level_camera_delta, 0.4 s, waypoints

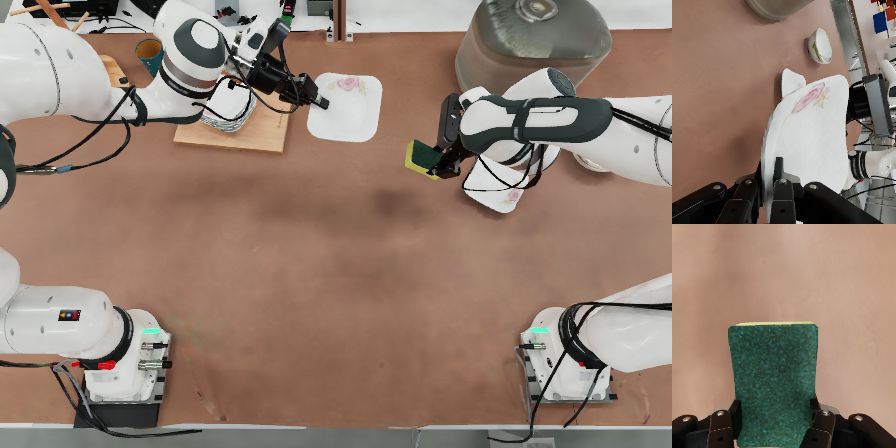R 229 871 497, -44 89 8, 19 1 98, 54. L -39 739 571, 82 55 -13, 48 -80 -35, 10. Camera 1032, -1 93 36, 100 1 0

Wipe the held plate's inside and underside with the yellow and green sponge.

R466356449507496530459 L512500498500500500490
